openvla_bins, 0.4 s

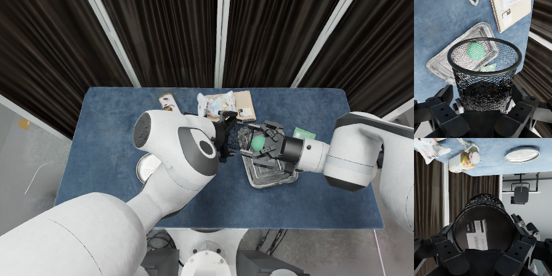R 121 3 675, -93 -25 28, -34 87 -35, 79. L 88 -1 665, 64 4 76, 21 -97 -12, 85. Camera 854, -2 -38 -92

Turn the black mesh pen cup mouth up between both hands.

128 129 129 128 129 128 117 133 128 135 128 128 128 255
